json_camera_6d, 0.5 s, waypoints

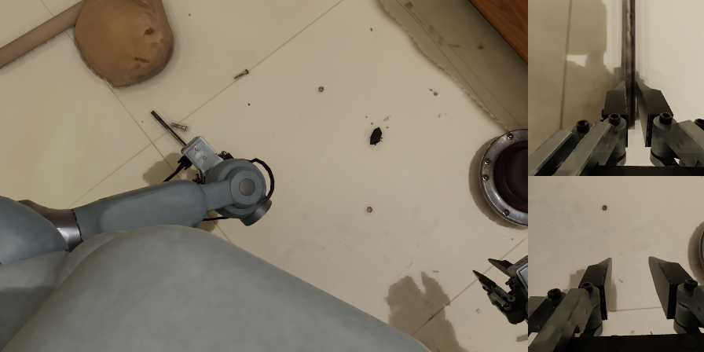R 360 151 956, -30 -28 91, 82 -57 10, 32. L -118 -17 1211, -25 -12 96, 72 -69 10, 9. Camera 1207, 0 -17 -99
{"right": {"position": [0.360, 0.151, 0.956], "rotation": [-0.493, -0.773, -0.400, 0.816, -0.570, 0.097], "gripper": 0.032}, "left": {"position": [-0.118, -0.017, 1.211], "rotation": [-0.654, -0.712, -0.256, 0.715, -0.692, 0.099], "gripper": 0.009}}

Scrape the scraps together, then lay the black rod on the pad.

{"right": {"position": [0.360, 0.151, 0.956], "rotation": [-0.493, -0.773, -0.399, 0.816, -0.570, 0.096], "gripper": 0.032}, "left": {"position": [-0.070, -0.066, 1.220], "rotation": [-0.681, -0.691, -0.243, 0.700, -0.711, 0.061], "gripper": 0.000}}
